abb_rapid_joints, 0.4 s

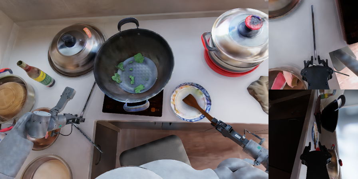R joints -75 13 41 -114 -80 -52 -36, 160 -329 50, 85 46 -26, 25 8 96, 35. L joints -87 70 103 -109 -88 59 3, 397 265 32, 22 -19 -96, -59 -80 2, 21. Camera 138 -55 873, 33 1 -94, -31 -94 -12
T_ROB_R: MoveAbsJ [-74.9,13.0,40.7,-113.9,-79.9,-52.0,-36.3], vmax, fine, tool0;
T_ROB_R: g_MoveTo 35.2;
T_ROB_L: MoveAbsJ [-87.2,70.1,102.7,-109.3,-88.3,58.8,3.2], vmax, fine, tool0;
T_ROB_L: g_MoveTo 21.3;

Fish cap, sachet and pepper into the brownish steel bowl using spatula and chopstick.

T_ROB_R: MoveAbsJ [-76.5,13.0,41.5,-112.2,-82.3,-52.6,-40.6], vmax, fine, tool0;
T_ROB_R: g_MoveTo 35.4;
T_ROB_L: MoveAbsJ [-91.5,70.6,104.8,-110.2,-90.4,60.1,3.2], vmax, fine, tool0;
T_ROB_L: g_MoveTo 21.5;
